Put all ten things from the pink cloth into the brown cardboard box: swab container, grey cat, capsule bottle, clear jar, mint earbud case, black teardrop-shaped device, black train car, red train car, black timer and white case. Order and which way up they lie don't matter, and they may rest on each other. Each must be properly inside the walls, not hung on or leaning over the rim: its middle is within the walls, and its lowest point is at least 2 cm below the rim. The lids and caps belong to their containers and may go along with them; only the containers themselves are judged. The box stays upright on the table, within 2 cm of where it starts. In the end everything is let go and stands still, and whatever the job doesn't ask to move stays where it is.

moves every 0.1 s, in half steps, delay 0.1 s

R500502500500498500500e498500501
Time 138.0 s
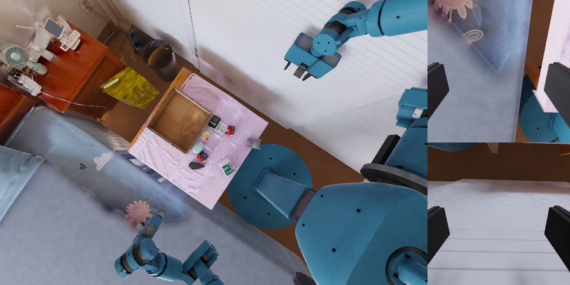C587 R576682322502600500416501554072e591541287 L433719168498600501554500584072e476694133

R495500506502492499500e501500502 L497496503
R497504503501486498500e497504505 L497496503
R497508503499478496500e492506509
R497514503498470494500e489510512
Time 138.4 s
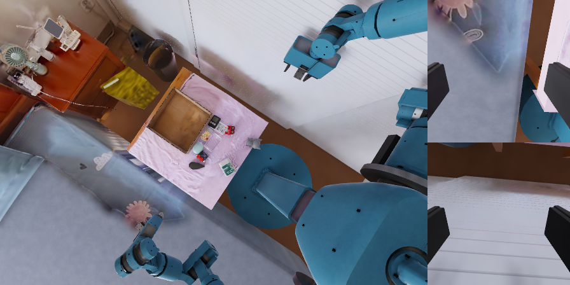C587 R577684321505600499410505544072e589542288 L433719168498600501553500584072e476694133

R496518501500464494500e488512514
R494520500500458492500e486514515
R491524498497454490500e482518518
R489526497497448490500e480522518
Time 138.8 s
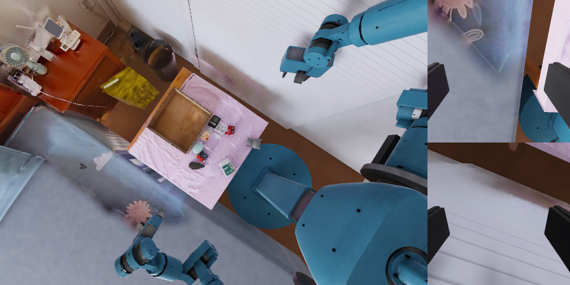C587 R577689320513599500402513513072e585546291 L433719168498600501553500584072e476694133

R484530496495444491500e479524521
R480532496495440491500e477526521
R474534497496436493500e477528521
R469536493492436494500e477530521
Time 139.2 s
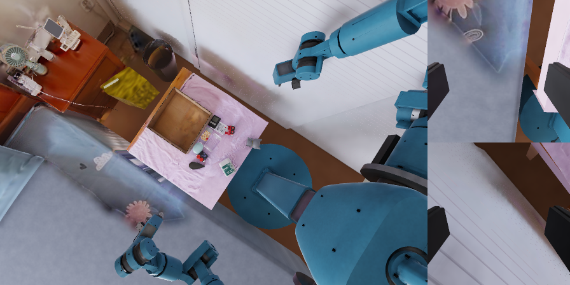C587 R573697318520598504408520466072e580552295 L433719168498600501553500584072e476694133

R462538491493434496500e477534521
R454540487493432498500e477534521
R448540480493428498500e478538523
R443540475492430500500e477538521
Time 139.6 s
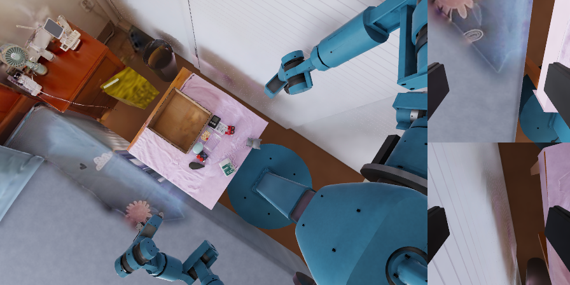C587 R566705315520598508435520427072e575559299 L433719168498600501553500584072e476694133

R439540472492432502500e479540521
R434538468493432504500e479540521
R432536462492432507500e480540518
R429534457493436511500e482540518
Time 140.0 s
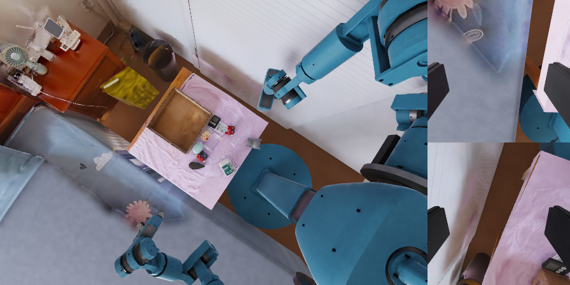C587 R553714307514598511482514403072e570569304 L433719168498600501553500584072e476694133

R427532451495438510500e482542516
R428526448495442512500e484540515
R428522448494444514500e488538514
R431516450496448514500e487536512
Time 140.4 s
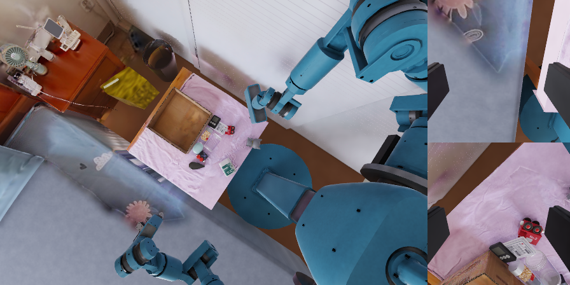C587 R538721295500600510529509405072e566578307 L433719168498600501553500584072e476694133

R434512447496452516500e489534512
R437508450498456515500e491532511
R443504455498462515500e492530509
R450500459498468515500e494524508
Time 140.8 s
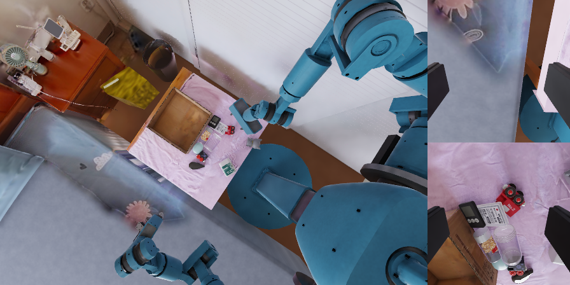C587 R523724280485599503563512423072e563586309 L433719168498600501553500584072e476694133

R456498465500472513500e495522506
R462498470499476511500e495518506
R468496478501482510500e497514505
R478496488502488508500e499508502
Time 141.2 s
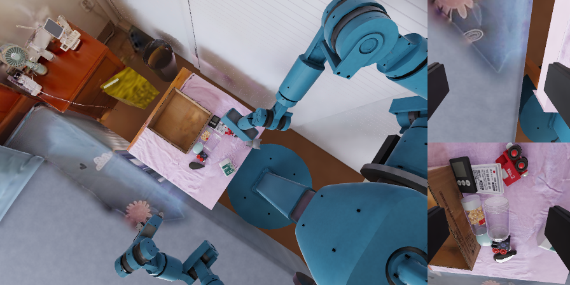C587 R515724272477597499575517436072e562591310 L433719168498600501553500584072e476694133

R484496496501492504500e501502502
R491496505e501498504
R495496510
R495496510
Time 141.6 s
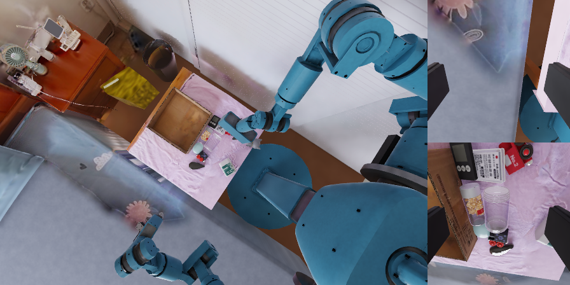C587 R514724270475597498577518439072e561592310 L433719168498600501553500584072e476694133

R495496510
R497498509
R497498509
R495498506
R497498503
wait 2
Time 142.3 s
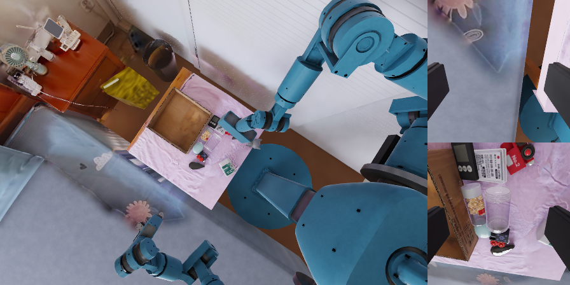C587 R514724271475597498577518439072e561594311 L433719168498600501553500584072e476694133

R489512491e495522506
R467542468499498502500e484576509
R450576446e478632509
R454594445e482658501
R470590457498506499500e493646496
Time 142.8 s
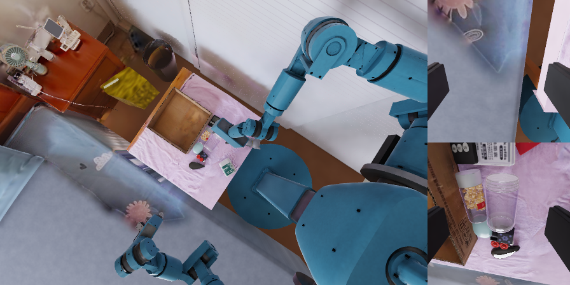C587 R505734265473596498577520440072e559610312 L433719168498600501553500584072e476694133

R489564476499506496500e500598494
R501528489e501540496
R501506496
hold
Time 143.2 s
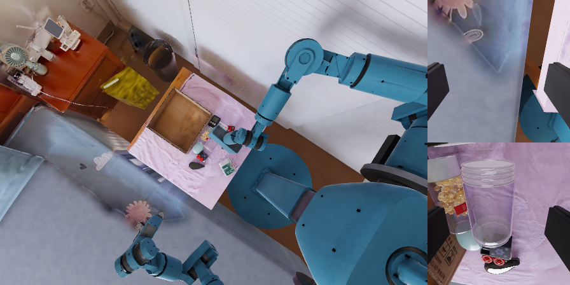C587 R503745260475597498576518438072e558629311 L433719168498600501553500584072e476694133

hold
hold
R494508500500500500492
R487520500500500500492
R492516500
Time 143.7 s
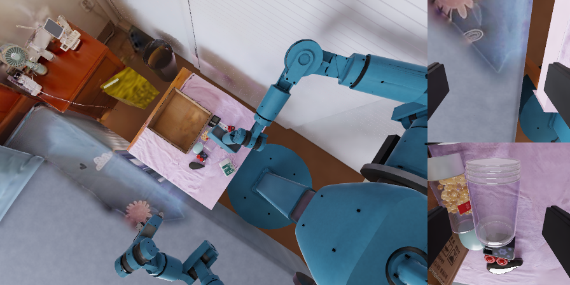C587 R501747260474597498576519438066e558631311 L433719168498600501553500584072e476694133

R494516500e508536506
R493522498e510546505
R497518497
R499518496
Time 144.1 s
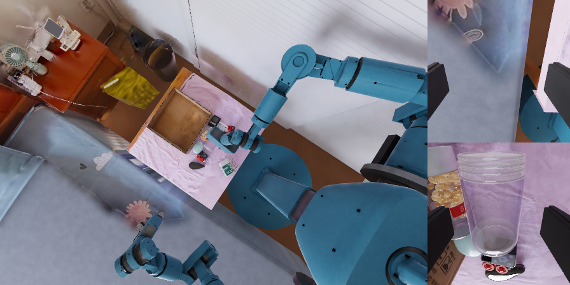C587 R500750260475597498576519438065e559637310 L433719168498600501553500584072e476694133

R497524497
R499518498e509532502
R499518496e511536503
R498526494
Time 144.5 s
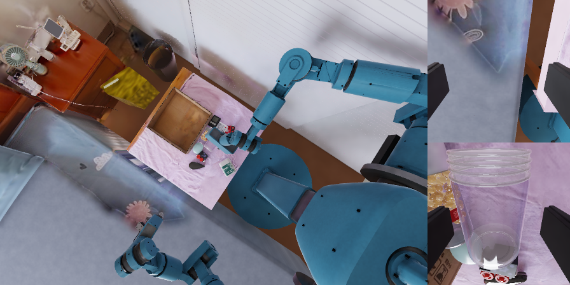C587 R499754259475597498576519438065e560642309 L433719168498600501553500584072e476694133

R499518496
R499516498
R499522498e510532497
R499514496500500500475e508526500
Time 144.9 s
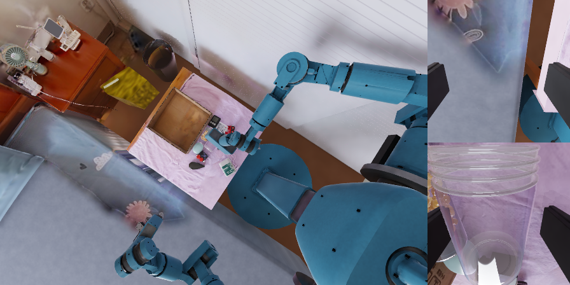C587 R498759258474597498576519438065e560646308 L433719168498600501553500584072e476694133

R501504498498500501475
R502500499500500500487
R500500500500500500489
R499500502500500500489
